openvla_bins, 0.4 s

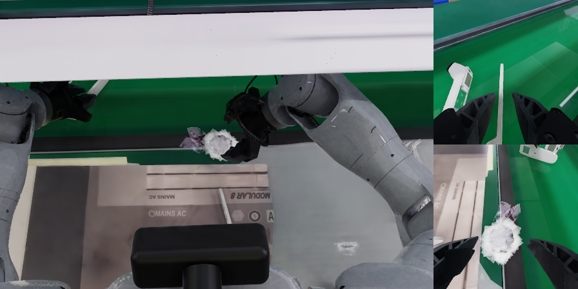R 25 -15 1128, -57 30 76, 6 -91 40, 78. L -288 -111 1192, 39 -25 89, 84 49 -22, 25. Camera 1072, 0 -41 -91

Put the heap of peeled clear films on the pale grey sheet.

120 135 144 128 128 128 255 127 130 87 128 128 128 84
